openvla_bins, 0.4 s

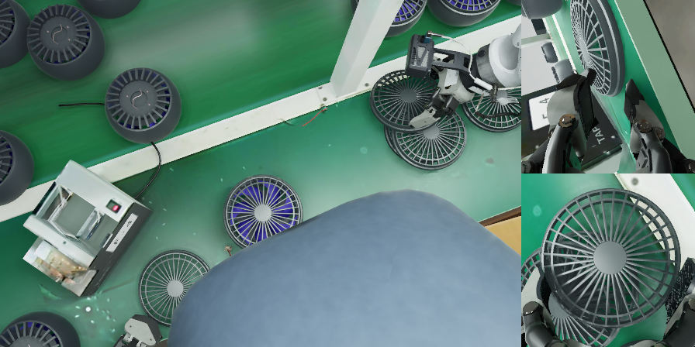R 279 -138 1025, -60 20 77, 23 -88 41, 114. L -195 266 970, 46 -66 59, -24 54 81, 25. Camera 1024, 0 -17 -99

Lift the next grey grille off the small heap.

128 128 128 129 128 127 222 128 128 128 128 128 128 56
